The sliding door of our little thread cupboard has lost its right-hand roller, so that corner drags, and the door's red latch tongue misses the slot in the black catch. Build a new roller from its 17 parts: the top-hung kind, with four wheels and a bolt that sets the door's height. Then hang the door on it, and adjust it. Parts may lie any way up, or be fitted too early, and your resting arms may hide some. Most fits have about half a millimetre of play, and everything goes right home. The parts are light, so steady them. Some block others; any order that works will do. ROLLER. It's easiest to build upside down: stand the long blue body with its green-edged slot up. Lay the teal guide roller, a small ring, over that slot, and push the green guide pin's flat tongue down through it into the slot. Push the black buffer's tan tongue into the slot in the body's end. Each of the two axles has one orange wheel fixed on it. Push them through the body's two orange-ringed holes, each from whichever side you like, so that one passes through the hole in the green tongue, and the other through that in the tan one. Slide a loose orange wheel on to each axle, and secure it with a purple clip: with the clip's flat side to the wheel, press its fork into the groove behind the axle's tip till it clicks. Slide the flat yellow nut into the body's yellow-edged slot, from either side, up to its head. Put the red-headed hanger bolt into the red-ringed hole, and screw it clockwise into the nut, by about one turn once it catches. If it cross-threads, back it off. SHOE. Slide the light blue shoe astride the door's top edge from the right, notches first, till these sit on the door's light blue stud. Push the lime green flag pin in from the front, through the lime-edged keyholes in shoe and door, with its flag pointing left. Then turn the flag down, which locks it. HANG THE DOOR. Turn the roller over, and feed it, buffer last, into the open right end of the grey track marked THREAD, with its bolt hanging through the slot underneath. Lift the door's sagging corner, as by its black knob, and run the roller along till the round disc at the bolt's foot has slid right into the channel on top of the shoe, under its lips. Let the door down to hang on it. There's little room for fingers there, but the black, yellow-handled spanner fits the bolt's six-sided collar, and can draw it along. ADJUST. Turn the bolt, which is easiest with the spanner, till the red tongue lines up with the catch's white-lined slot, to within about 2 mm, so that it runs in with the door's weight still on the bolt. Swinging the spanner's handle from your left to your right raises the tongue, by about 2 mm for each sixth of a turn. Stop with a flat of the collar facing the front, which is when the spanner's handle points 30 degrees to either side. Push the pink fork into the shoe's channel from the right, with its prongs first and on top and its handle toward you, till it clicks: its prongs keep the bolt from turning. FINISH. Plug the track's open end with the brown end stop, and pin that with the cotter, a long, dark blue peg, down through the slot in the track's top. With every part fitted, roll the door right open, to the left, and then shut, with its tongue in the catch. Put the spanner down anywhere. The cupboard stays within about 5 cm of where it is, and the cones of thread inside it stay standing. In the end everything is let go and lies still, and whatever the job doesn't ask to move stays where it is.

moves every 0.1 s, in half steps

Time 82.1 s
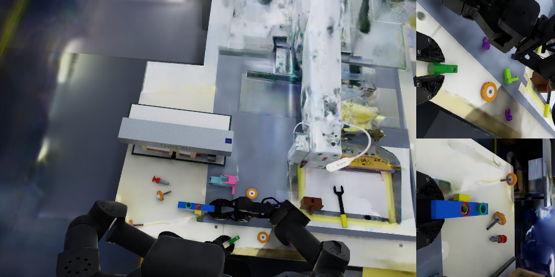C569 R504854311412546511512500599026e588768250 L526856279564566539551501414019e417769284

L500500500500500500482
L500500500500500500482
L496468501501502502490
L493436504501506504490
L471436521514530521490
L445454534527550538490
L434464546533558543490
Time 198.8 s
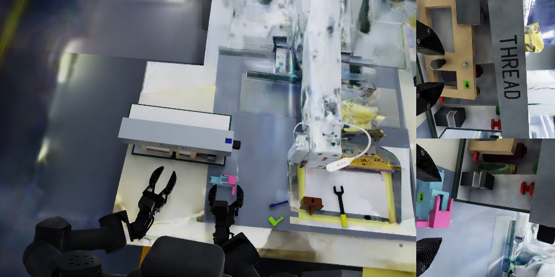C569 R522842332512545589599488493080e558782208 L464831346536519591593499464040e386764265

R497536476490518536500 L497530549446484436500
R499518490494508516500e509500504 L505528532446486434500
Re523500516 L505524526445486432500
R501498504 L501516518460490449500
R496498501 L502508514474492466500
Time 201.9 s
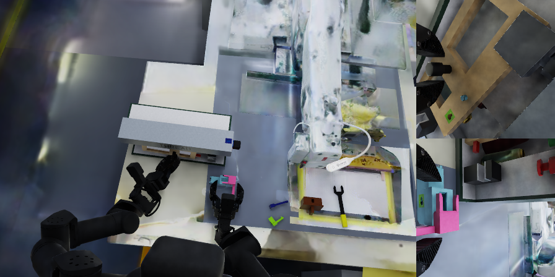C569 R523850338510549587599501488080e561783218 L468842362542539582578438490034e391767269

R500500500500498500460 L500500500498500501466
R500500500500498500460 L500500500498500501466
R500498500500500500460 L500498500500500500475
R498498501500500500460 L498498501500500500481
R498498501500500500460 L498500501500500500481
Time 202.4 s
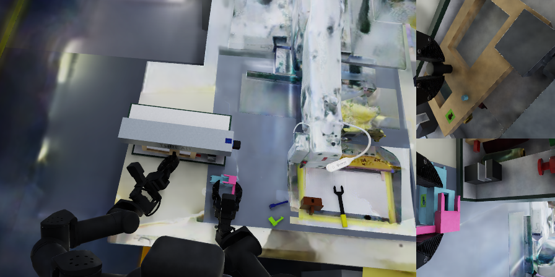C569 R523850338510549587599500488064e562783218 L469842362542539582578438490020e391767269

R498498501500500500460 L498500501500500500481
R498470501
R498442501
R488428508501500504490 L494500502
R477432513502500506490 L490500501
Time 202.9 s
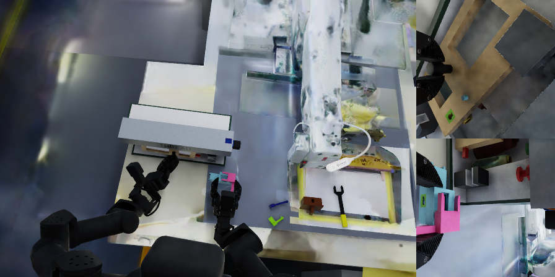C569 R521842338510550586599501488064e564782217 L468842362542539582578438490020e391766269

R481452512 L492500500
R471458517502500508490 L492500502
R456458521501502512490 L490500503
R455456525503502512490 L490500501
R462462536503500510490e488506537 L494500500
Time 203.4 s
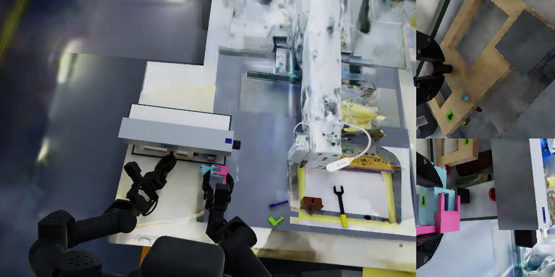C569 R512830343506549587599510488064e561784220 L466842362542539582578438490020e390766269

R466466547500500508490e488506551
R478474540
R493486541
R504502543
R506496544
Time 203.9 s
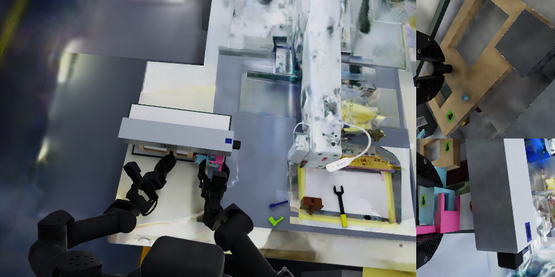C569 R509826353504549587599512488064e558784230 L466842362542539582578438490020e390766269

R509496537e512496540
R506500529e515494537
R508498529
R503498518
R502500514
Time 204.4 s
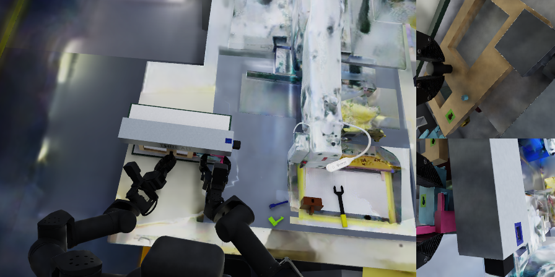C569 R510826359505549587598512488064e560784236 L466842362542539582578438490020e390766269

R500500515
R502500516e513494525
R503498518e516492527
R506498519
R503500512
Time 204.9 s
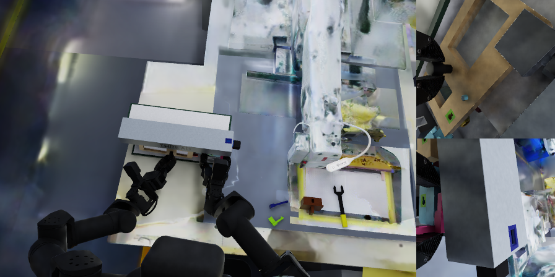C569 R510826363505549587598512488064e561783240 L466842362542539582578438490020e390766269

R502500506
hold
hold
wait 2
R496500499500498500505
R490498501500496500500
